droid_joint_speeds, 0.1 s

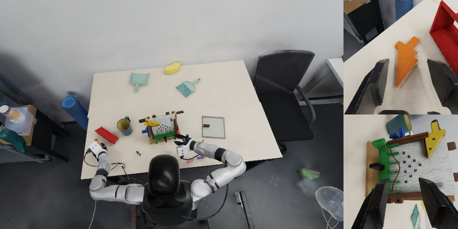R joints -111 -84 122 -28 22 -13 -11, 287 -43 155, 50 78 -37, 53 6 84, 40. L joints -19 78 -37 15 -103 -10 30, 304 440 30, 66 56 -50, 65 -76 1, 51. Camera -85 -32 1110, 48 0 -88, -3 -100 -2

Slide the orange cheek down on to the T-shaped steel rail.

[0.00, 0.00, 0.00, 0.00, 0.00, 0.00, 0.00, 0.54, 0.03, -0.45, 0.60, 0.41, 0.51, 0.41, -0.14, 0.45]
